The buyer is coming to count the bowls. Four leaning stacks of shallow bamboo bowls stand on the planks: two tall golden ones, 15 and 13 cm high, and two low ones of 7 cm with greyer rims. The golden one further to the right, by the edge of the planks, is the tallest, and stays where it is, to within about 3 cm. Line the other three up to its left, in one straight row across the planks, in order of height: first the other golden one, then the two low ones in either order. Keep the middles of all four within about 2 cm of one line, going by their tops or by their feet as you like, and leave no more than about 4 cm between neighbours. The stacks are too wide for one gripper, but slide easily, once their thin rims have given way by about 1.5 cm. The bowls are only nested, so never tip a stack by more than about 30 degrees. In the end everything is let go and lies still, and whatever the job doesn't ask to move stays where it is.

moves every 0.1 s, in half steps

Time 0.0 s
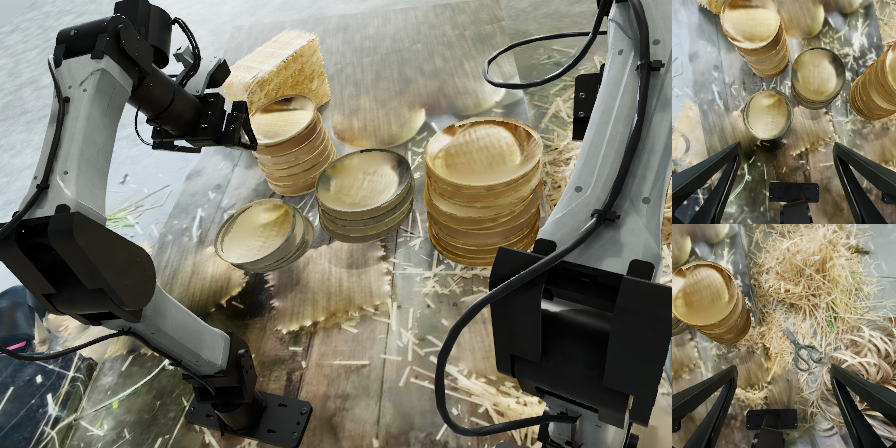C542 R557600371516588545595499468098 L426601415514589543596499471098

L517514510
L534528519500498500500
L550540530500494500500
L558546534499490498500
L559548535499488498500
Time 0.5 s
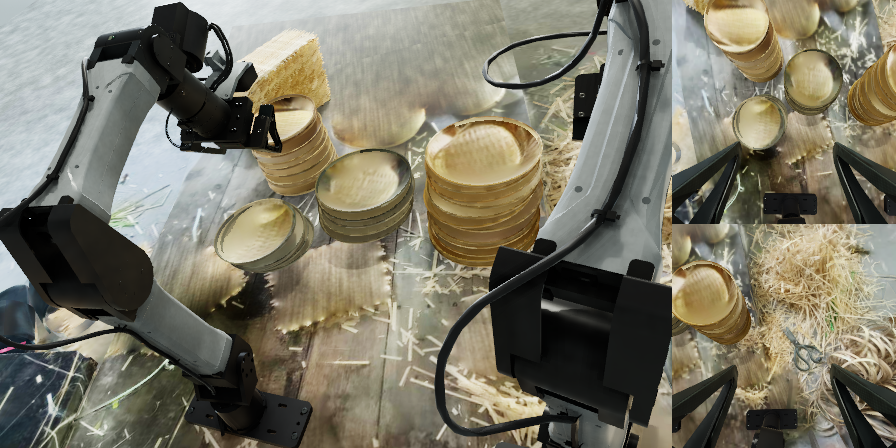C542 R557600371516588545595499468098 L433607419515589543595499469098

L557550535499486498500
L557548535502484499500
L559548535502484499500
L540534523502486499500
L539536525502486499500
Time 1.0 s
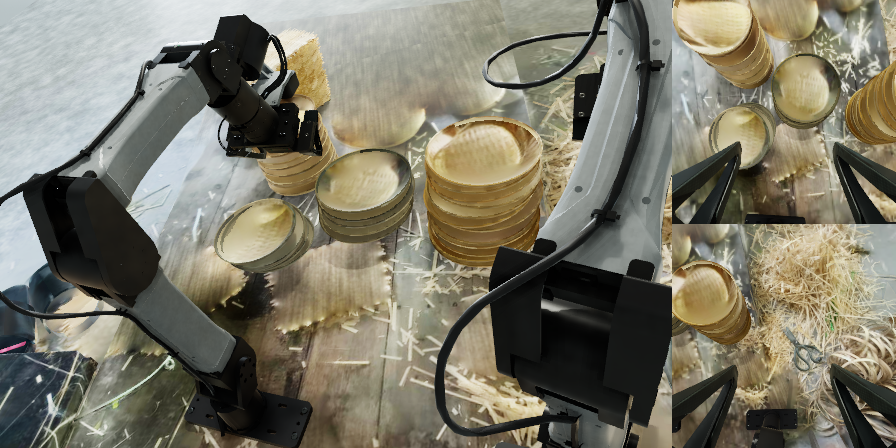C542 R557600371516588545595499468098 L445618426512589544597500474098

L546536531504486499500
L559546535504486499500
L540538523503488500500
L536534521503488500500
L535528523504488499500
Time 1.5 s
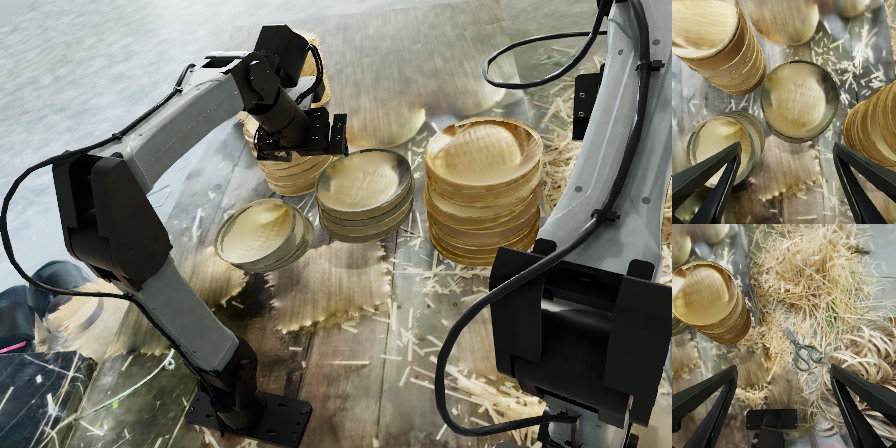C542 R557600371516588545595499468098 L455626432510588547598500479098

L541530524504490499500
L534532519503490500500
L528524517504492499500
L518514511504492499500
L517512510502494499500
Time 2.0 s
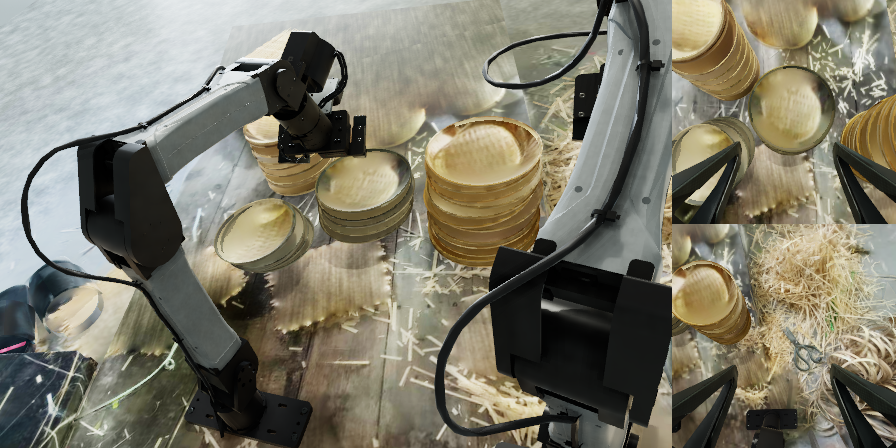C542 R557600371516588545595499468098 L460630435508587549598501482098

L517512510
L521512512503496498500
L521508512504496499500
L520508510
L520510510
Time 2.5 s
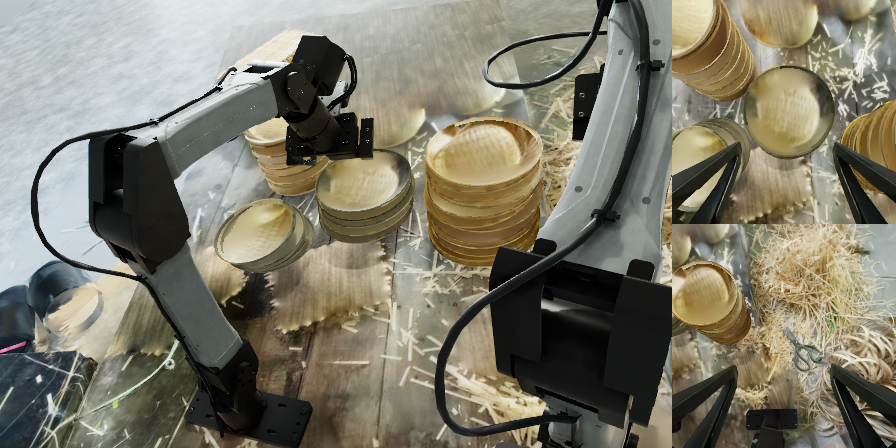C542 R557600371516588545595499468098 L462633436507587548599501483098

L517506510504496499500
L513500508506496498500
L510496507505498496500
L508498504
L507500502
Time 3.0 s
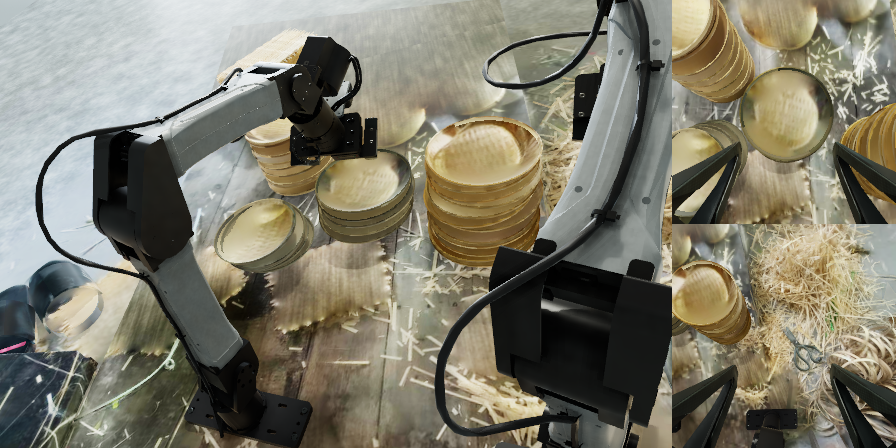C542 R557600371516588545595499468098 L464634437507587549599501484098

L507500502
L507500502
L507498502
L507498502
L507498502
L507498502
L507498502
L506500501
L504500499
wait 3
L503512520498498501500
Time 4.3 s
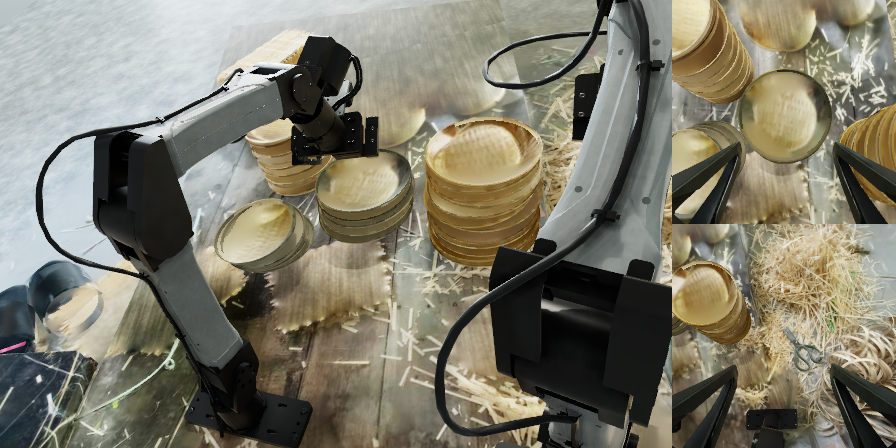C542 R557600371516588545595499468098 L464634437508586550599500484098

L505522539
L505530566
L507522582502498499500
L505508586503498498500
L507508585
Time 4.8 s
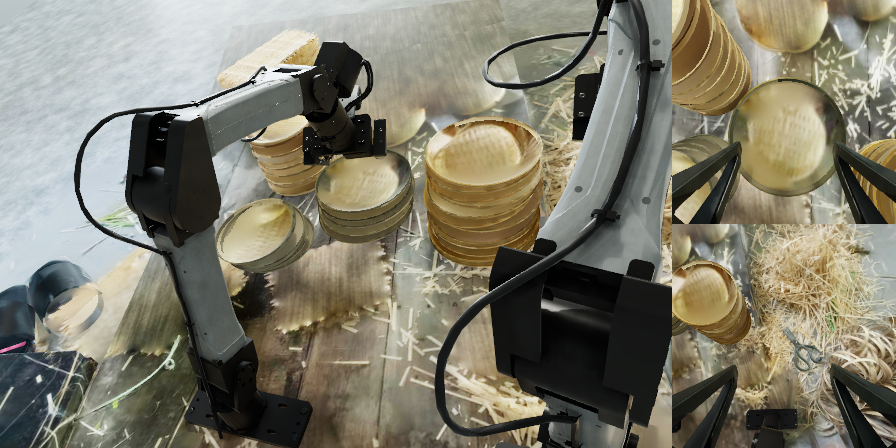C542 R557600371516588545595499468098 L465643448504588547599502487098

L509510588502500496500
L509514588
L507520590500500497500
L508524587
L507524582
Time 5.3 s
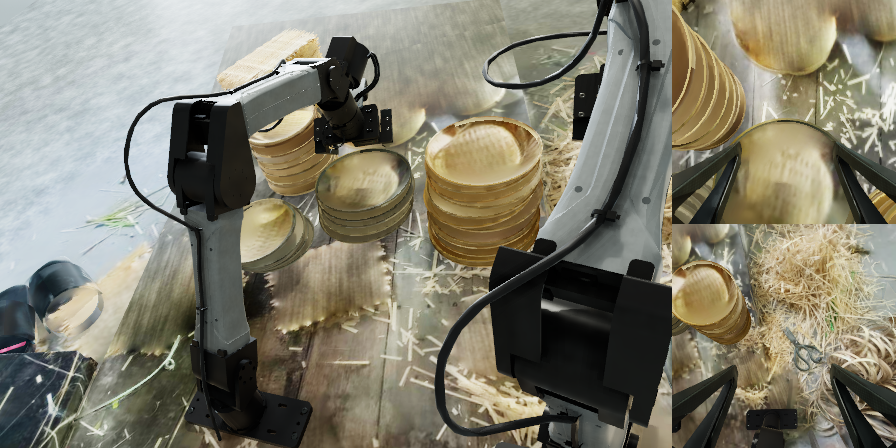C542 R557600371516588545595499468098 L467649463504588547599501490098

L503530578499502498500
L503534578
L502524559
L501530547497502500500
L499530546499500498500
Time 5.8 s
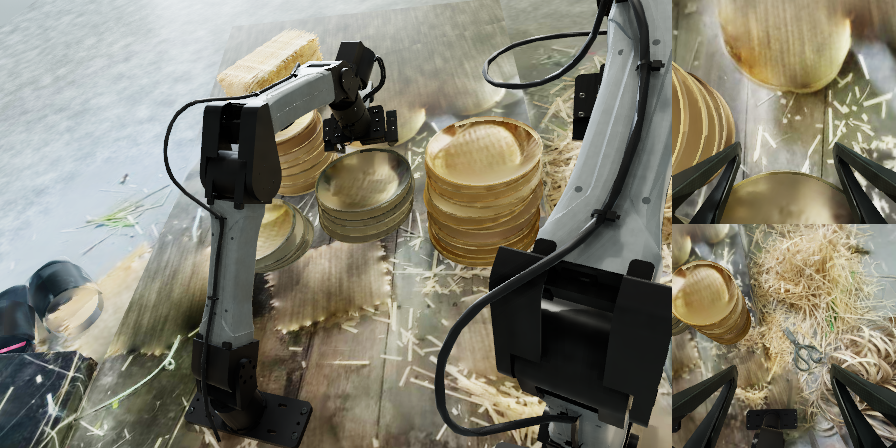C542 R557600371516588545595499468098 L469659476503589546600501491098

L501536542499500498500
L496542531497498500500
L494536512
L495526496500498497500
L490516477
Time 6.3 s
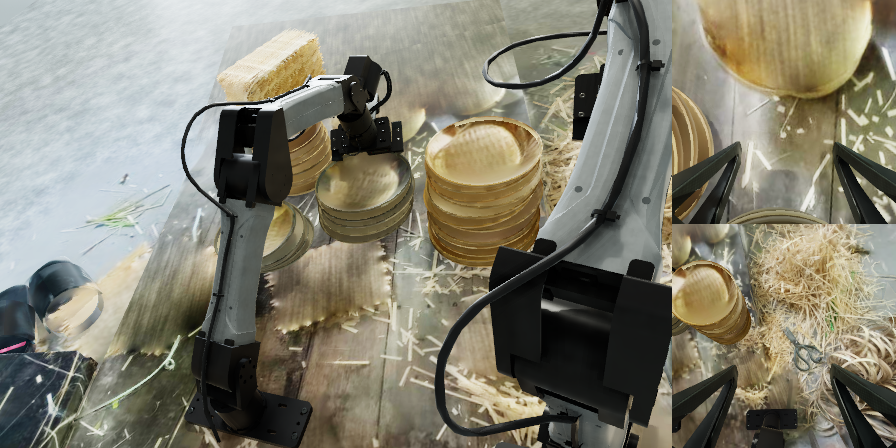C542 R557600371516588545595499468098 L469668479502589545600502492098

L488504461496496498500
L487496450491496502500
L493496445487498502500
L499496433481500502500
L505494421477502502500
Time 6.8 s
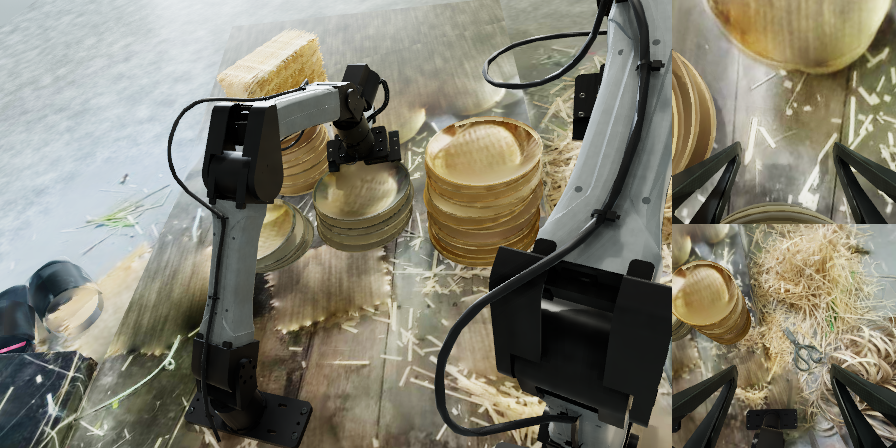C542 R557600371516588545595499468098 L467669471500592539600502496098

L510490410473502500500
L513488405473504498500
L512484413476502495500
L512480413478504494500
L510478410478504494500
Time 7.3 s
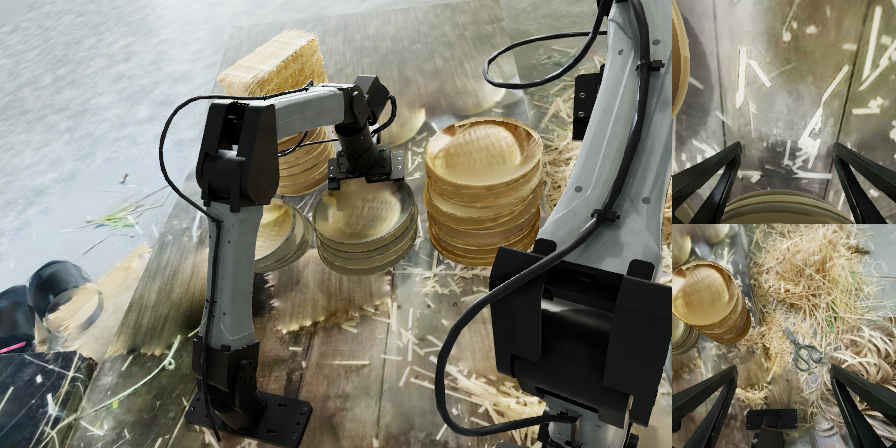C542 R557600371516588545595499468098 L467671453497597522600505494098

L511476409478504494500
L510474407480506493500
L509474408481508494500
L506472408481508494500
L506474408484510495500
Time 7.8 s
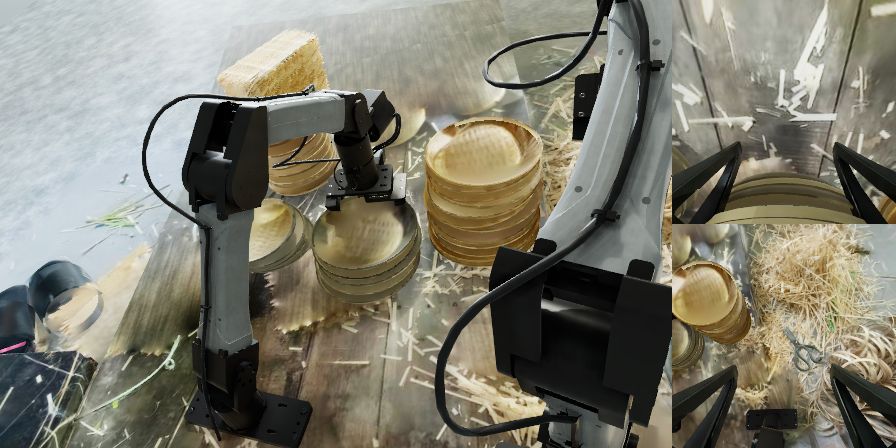C542 R557600371516588545595499468098 L467670435496600508599505488098

L505476406485512494500
L501478409486514495500
L501478412488516494500
L498478411491516494500
L499480423492516493500
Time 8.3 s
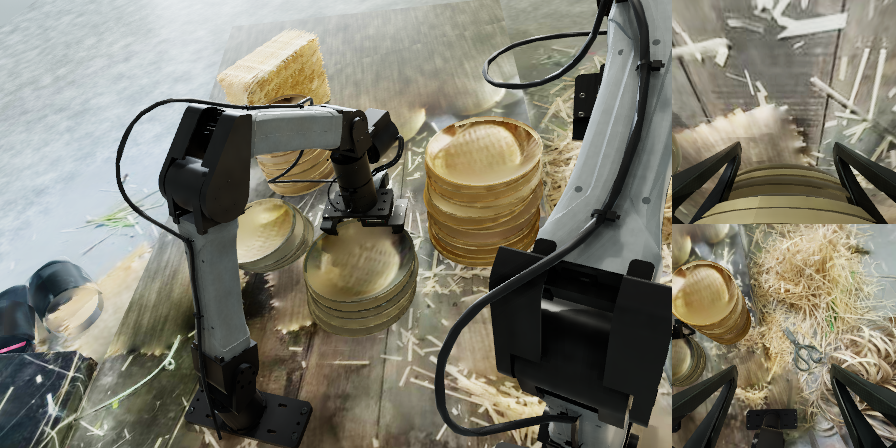C542 R557600371516588545595499468098 L466669417496600499598504481098

L501480434495516494500
L500482450496514495500
L503482460496514495500
L504470499502506489500
L503458530502498483500
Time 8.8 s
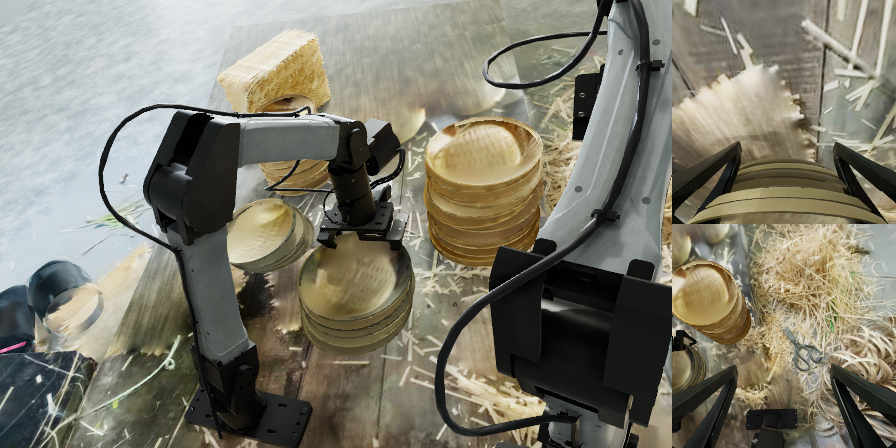C542 R557600371516588545595499468098 L465669410496600497597503475098

L495444556508490477500
L493432580511486472500
L491426584514486469500
L499436561511492474500
L492438556511494474500
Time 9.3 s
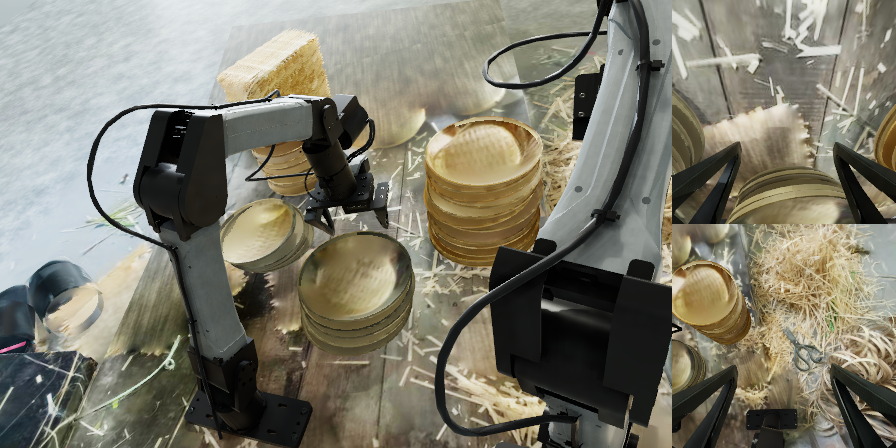C542 R557600371516588545595499468098 L462662422508600502599492487098

L485434564511490472500
L478428574514488469500
L483436560514490475500
L482438556515492474500
L477434562516490471500
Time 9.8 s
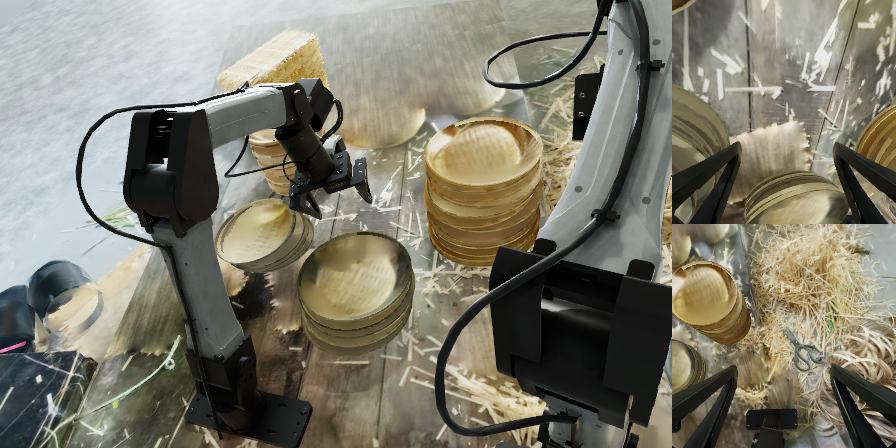C542 R557600371516588545595499468098 L457658431518598506598482496098

L469426576520488467500
L478434564520492473500
L476438558518494474500
L472436559518492474500
L464430572522490469500
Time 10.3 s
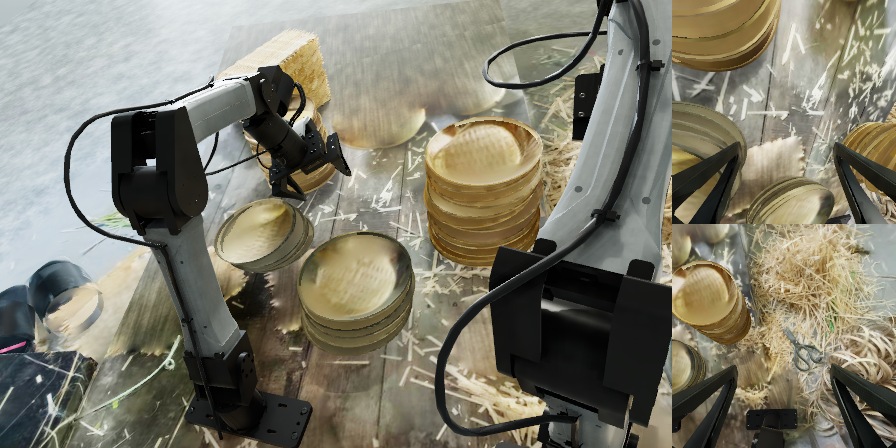C542 R557600371516588545595499468098 L448650443531594517594467507098

L469440558519492476500
L469446556516492475500
L463448558516492475500
L456444568518490471500
L462456556515492476500
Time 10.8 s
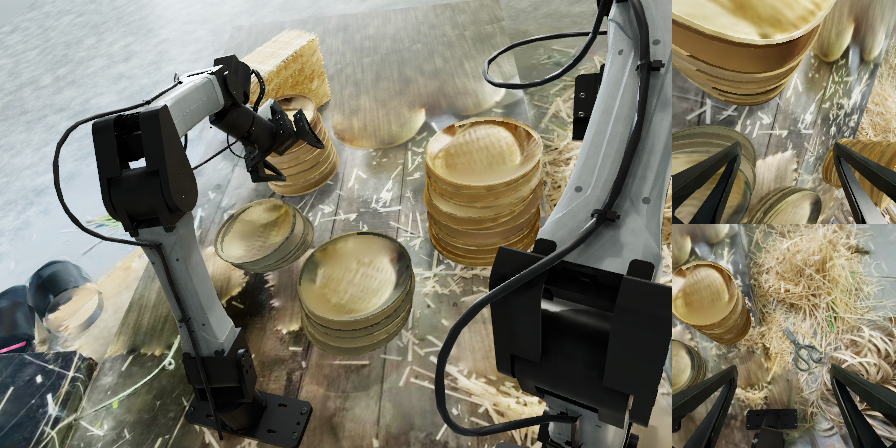C542 R557600371516588545595499468098 L438643454540587529588455514098

L463458553513492478500
L461454557515492476500
L452446566517488472500
L458454554515490476500
L459454551515490476500
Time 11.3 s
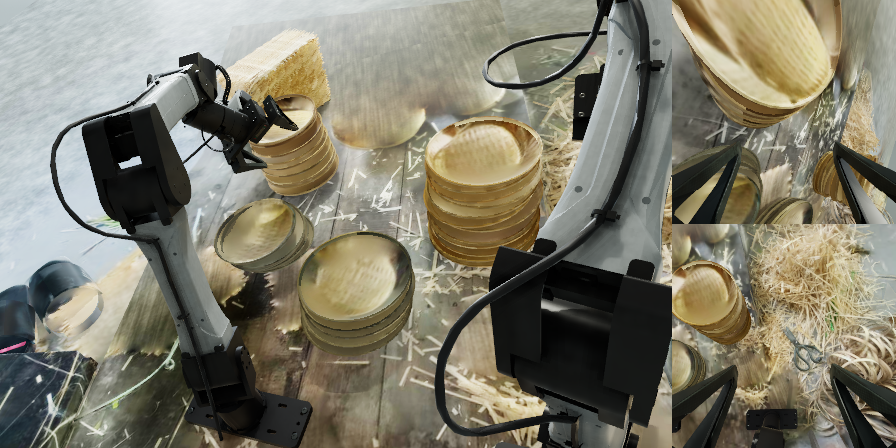C542 R557600371516588545595499468098 L428638464546580538581444519098

L455452554515490476500
L449448561515488474500
L455454549513490478500
L456456548513490478500
L461456545514492479500
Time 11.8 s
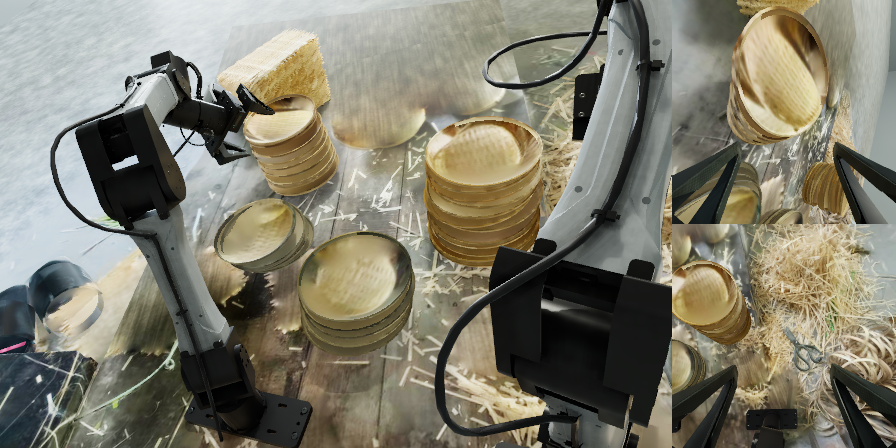C542 R557600371516588545595499468098 L419633473551572548572435522098

L462456546514492479500
L463458538511494482500
L467462533511494484500
L480468523510498487500
L484472519509498488500
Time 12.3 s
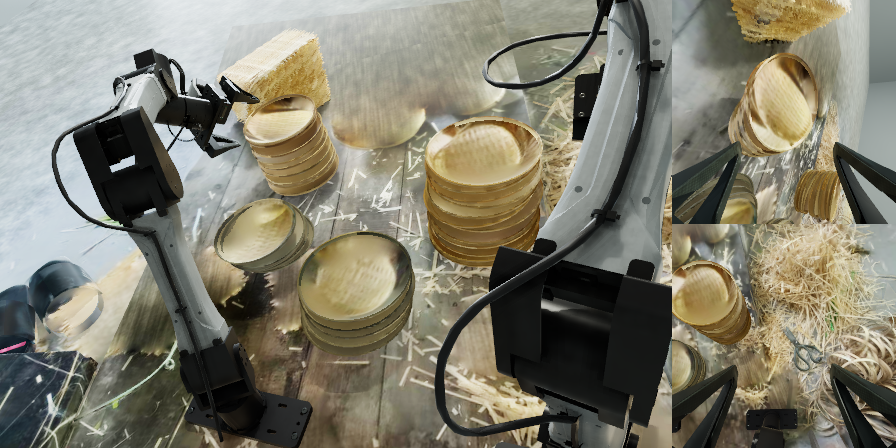C542 R557600371516588545595499468098 L413630479553566553566429523098

L484472519509500488500
L481472522508498491500
L480472520508498491500
L482472519508498491500
L480472517508498491500
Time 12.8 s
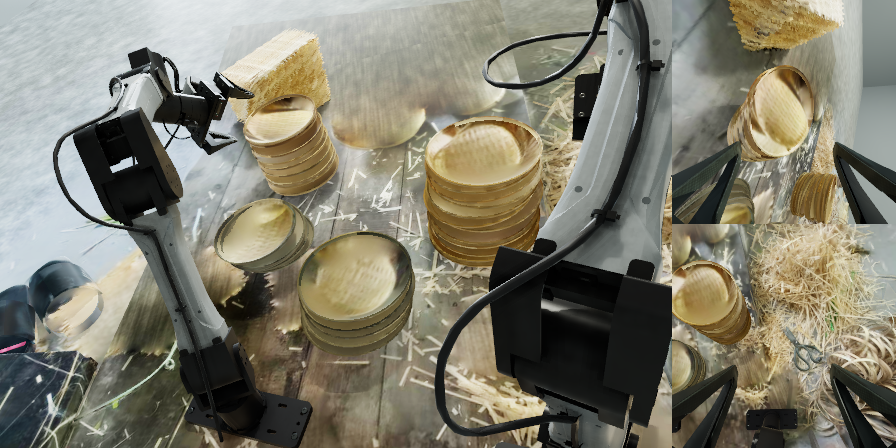C542 R557600371516588545595499468098 L411628481553564556563426524098

L482474516508500491500
L485476514508500494500
L490478510508502494500
L493480508506502495500
L493480508506502495500
L492480509506502495500
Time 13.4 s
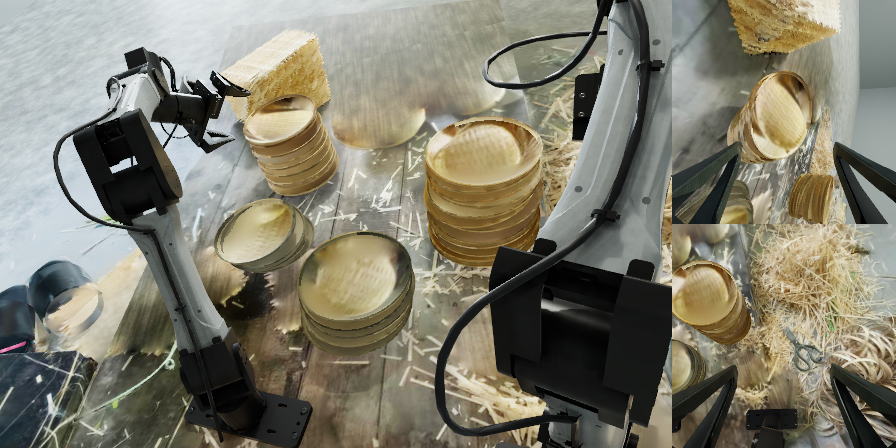C542 R557600371516588545595499468098 L410628482554563556562425524098

L492480509506502495500
L493482508506502495500
L494482505506502495500
L494482505506502495500
L494482505506502495500
L494482505506502495500
L492484506505502496500
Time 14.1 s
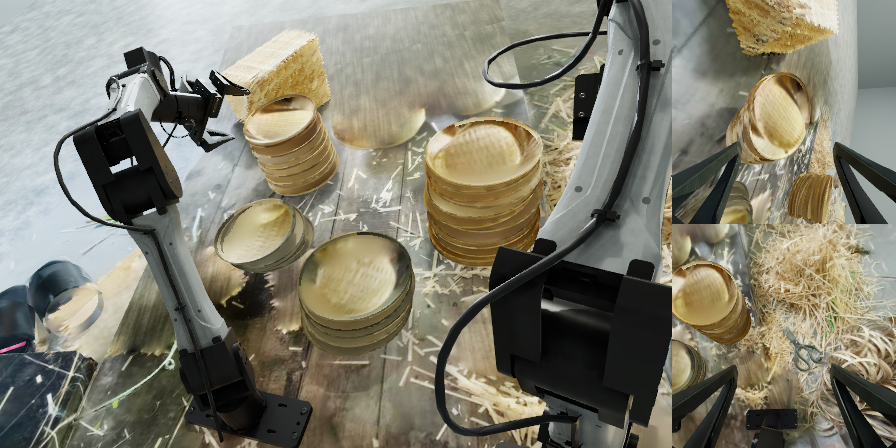C542 R557600371516588545595499468098 L409627483554562557561424523098

L494484505
L495490504
L500494500
hold
hold
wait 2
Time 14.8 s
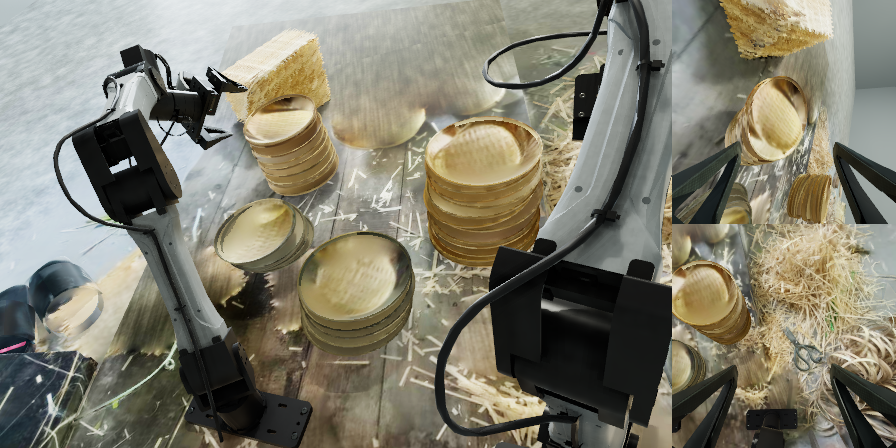C542 R557600371516588545595499468098 L409626483555560558561424522098

hold
hold
hold
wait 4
L498506501496496495500
L497510502492492489500
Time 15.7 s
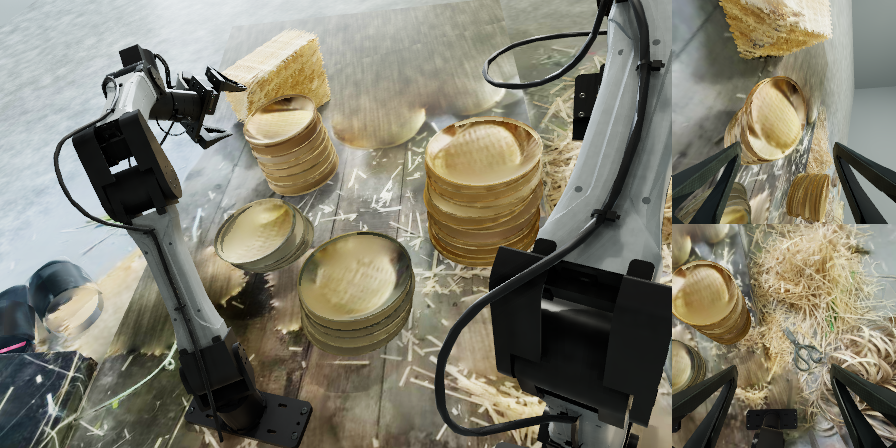C542 R557600371516588545595499468098 L409625483555560558560423522098

L494518505484486479500
L492526506478480471500
L490530507473476465500
L492530506469476463500
L494536505465474461500
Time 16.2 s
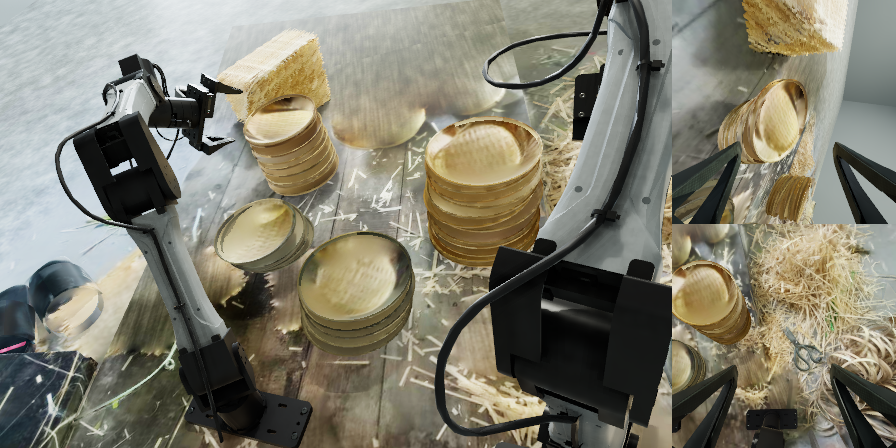C542 R557600371516588545595499468098 L407630484558558557543419538098

L495536506465474461500
L495530506465474461500
L493526508467474460500
L493526510468474461500
L493528510467474463500
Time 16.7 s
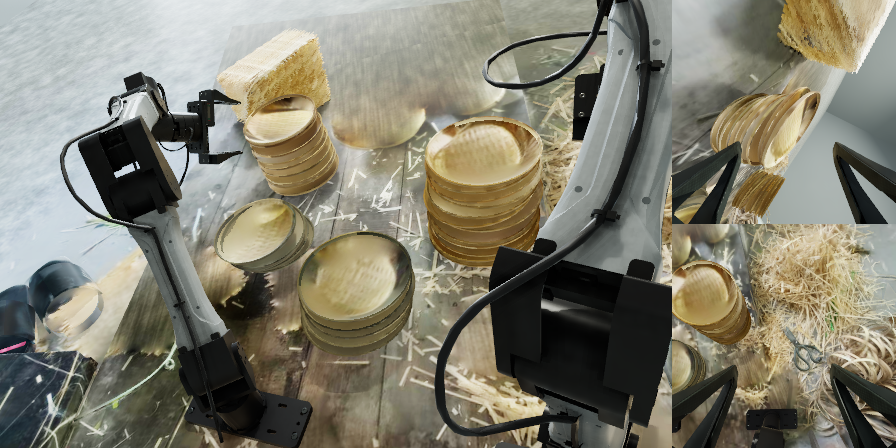C542 R557600371516588545595499468098 L405637485563556554517422561098

L494530512467474463500
L494530512467476463500
L497538512464476462500
L497546512462476463500
L505562514466480468500
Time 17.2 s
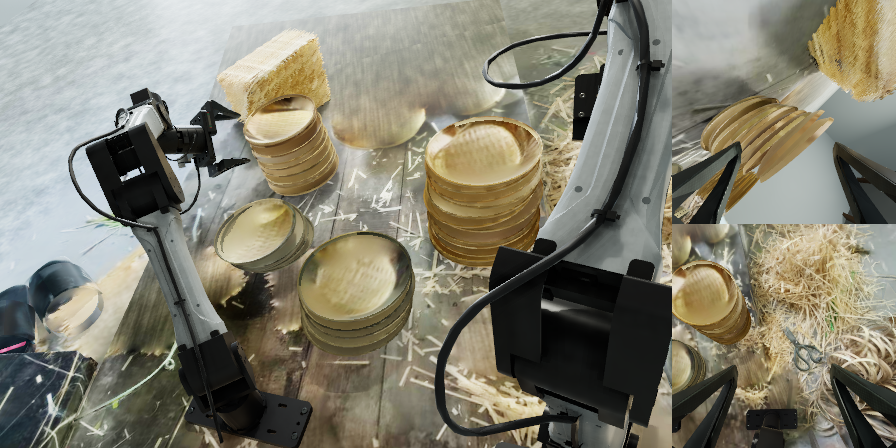C542 R557600371516588545595499468098 L404646487567554551492436577098

L512572516471486474500
L515562514477490482500
L523556510488498494500
L531546512501506504500
L539538508506510511500
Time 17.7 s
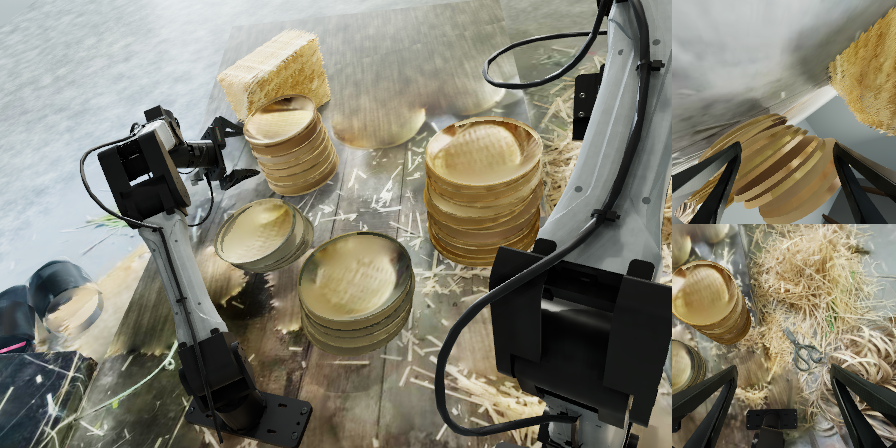C542 R557600371516588545595499468098 L405656490568553550486443581098

L544544502504512512500
L544548495502512513500
L541550491502510513500
L537542492501512512500
L532530493498514511500
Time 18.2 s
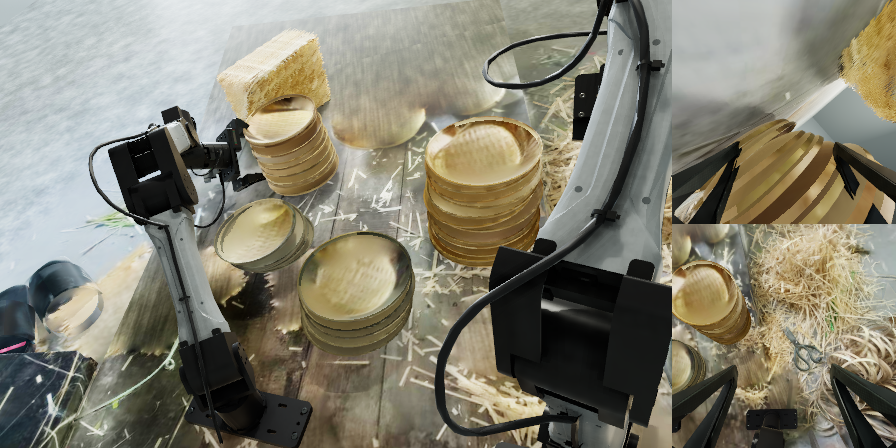C542 R557600371516588545595499468098 L410660491568555548494438579098

L534520495499516508500
L534514499502518509500
L546510498503520508500
L558506497505522506500
L574506492504526505500
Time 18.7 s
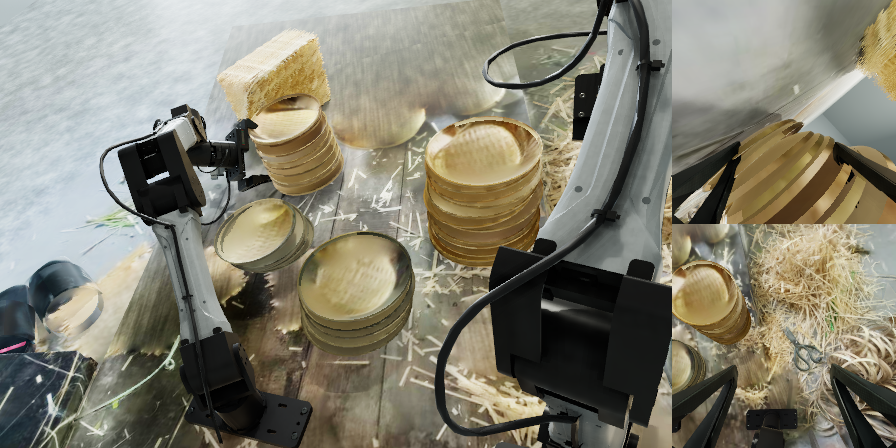C542 R557600371516588545595499468098 L415662490571558541503440580098

L585506486504528505500
L594504479505532504500
L600504472506534501500
L600502467507536500500
L599502462506536498500
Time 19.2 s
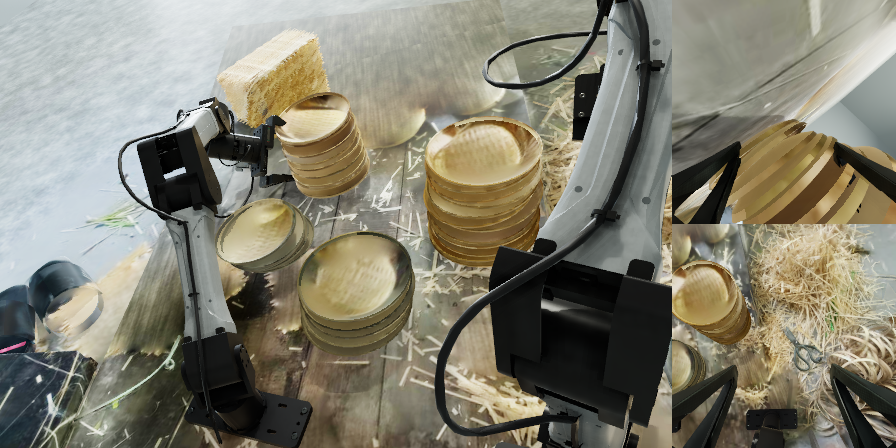C542 R557600371516588545595499468098 L432663485577559526520440577098

L597502457505536496500
L595500453505536496500
L591500449506538495500
L589500445506538495500
L585498443506538495500
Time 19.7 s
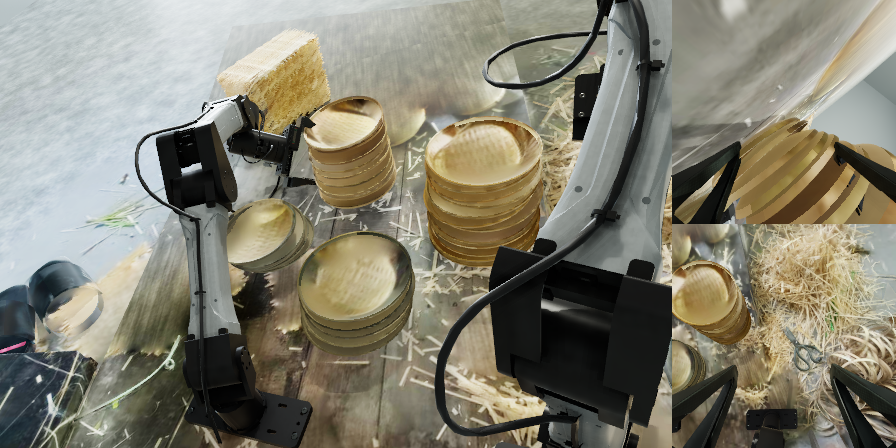C542 R557600371516588545595499468098 L446662477581558511534439572098

L581500441506538495500
L577500439506538495500
L574500439508538494500
L568500441508536494500
L562500446507534492500
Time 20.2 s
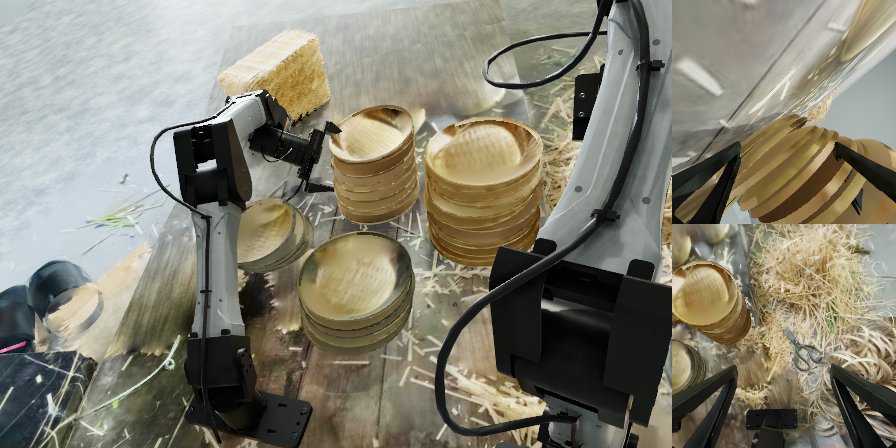C542 R557600371516588545595499468098 L460662464583556490549438562098

L547502457505526494500
L539504465506522495500
L533502467505518496500
L532502466500518497500
L530502467500516497500
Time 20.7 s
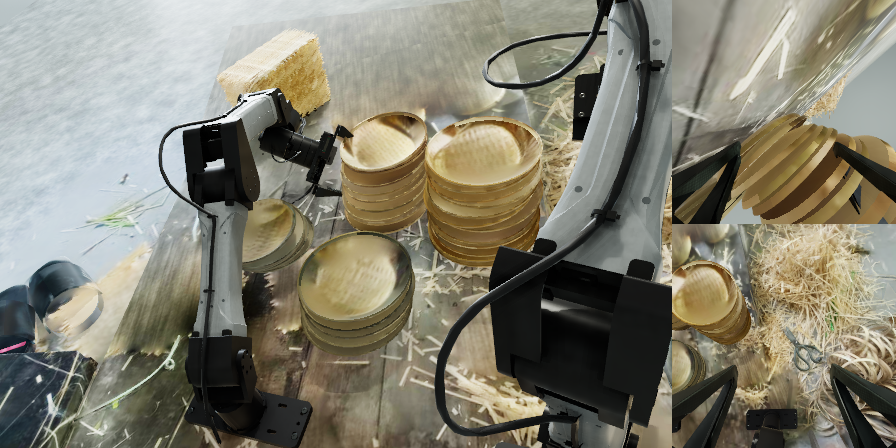C542 R557600371516588545595499468098 L465662458582554482554437555098

L528504471500514497500
L525504474500512497500
L522504476499510498500
L522504473496510498500
L523504470496512498500
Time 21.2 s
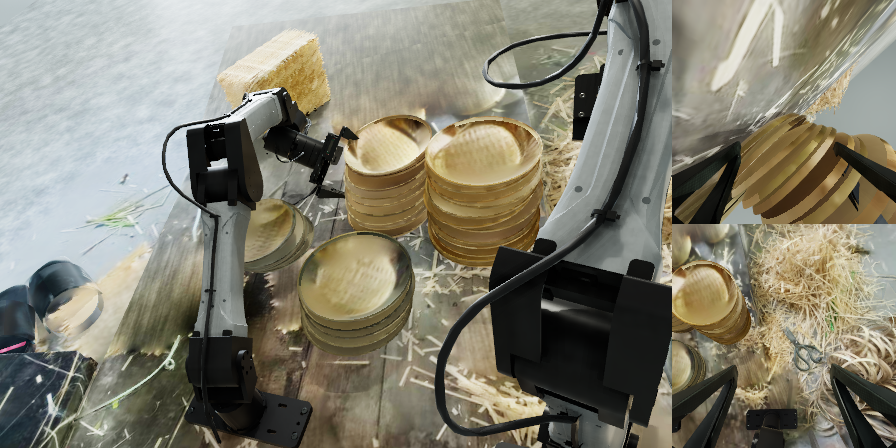C542 R557600371516588545595499468098 L466661456581554478556436552098

L522504473497510500500
L521506482499508498500
L518506484499506498500
L515506486
L515506486
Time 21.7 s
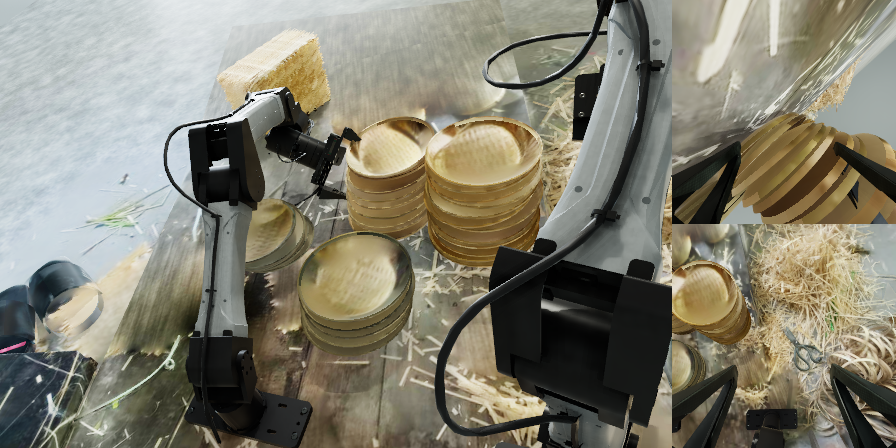C542 R557600371516588545595499468098 L467661455581554477557435550098

L515506486
L515506486
L515506486
L515506486
L513506488
L509506488
L502504493
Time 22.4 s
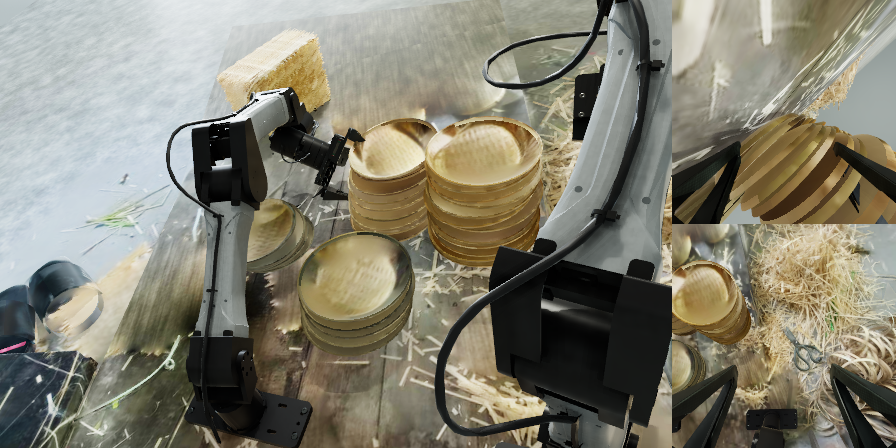C542 R557600371516588545595499468098 L469661453581553475558435550098

L499504496
L498502497
L498502497
L499502498
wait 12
L491496512504496505500
L482492526508490511500
L469482541512482519500
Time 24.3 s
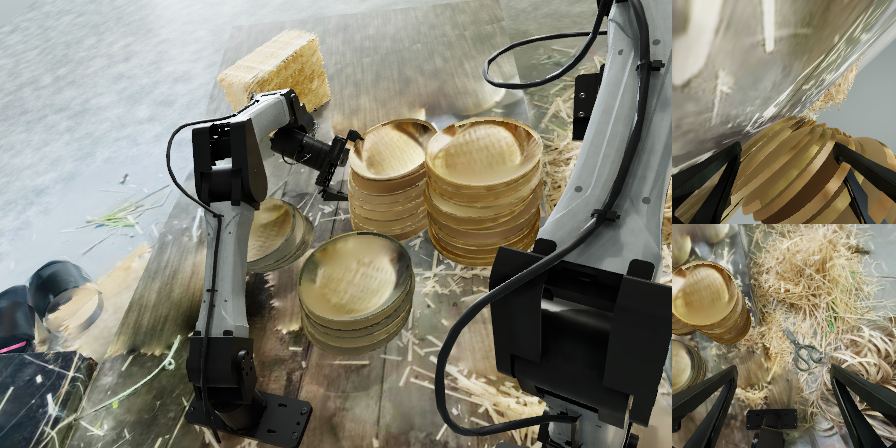C542 R557600371516588545595499468098 L469663454580555476558435549098

L454470555516476528500
L442450556523472533500
L429432561529470538500
L421420552530468540500
L420420543533470540500
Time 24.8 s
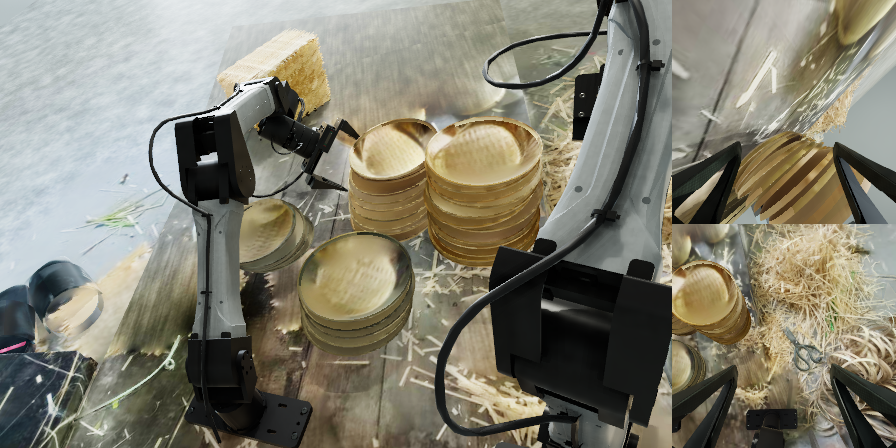C542 R557600371516588545595499468098 L461659463571570495563439548098

L417426523533472543500
L414428509534474545500
R476504501503494500500 L411428492535478546500
R454510502503488500500 L408428481538482547500
R427512503506480501500 L413434471535486543500
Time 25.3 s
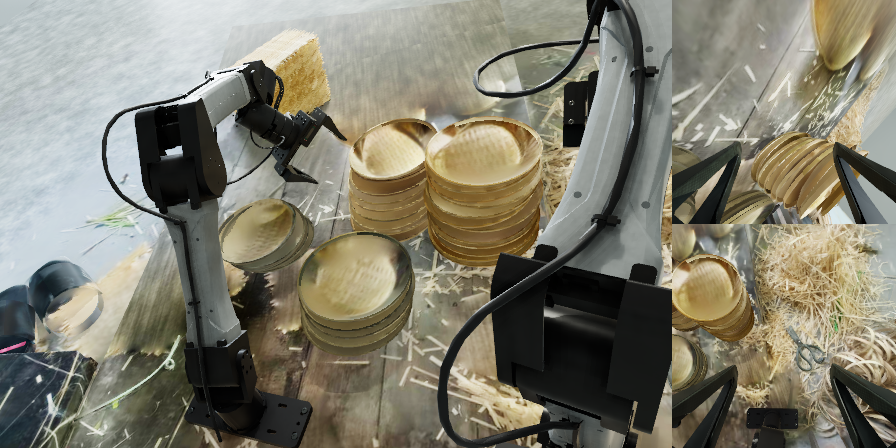C542 R553602372513588545596499473098 L449651460552584515573447543098

R416508501510478500500 L419442466533490540500
R414508499511478502500 L425450467531494537500
R415512497511476502500 L429456459529498536500
R414514499511476502500 L429456453529502536500
R417516500510476503500 L431456449531504534500
